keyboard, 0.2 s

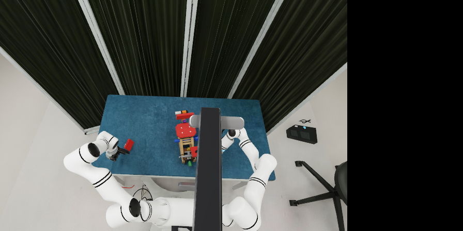R 149 1151 347, -93 19 32, 7 93 -35, 36, tips -9 74 133, -8 131 140, -15 90 84, -33 89 79, -52 94 76. L -283 1126 341, 73 69 -2, -67 71 19, 46, tips -7 60 136, -6 126 144, 5 84 86, 23 85 82, 42 91 79. Camera 1268, 1 88 48, 100 -1 0

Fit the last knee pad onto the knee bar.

R> x36 L> a18 f10 w20 e2 j4 z8
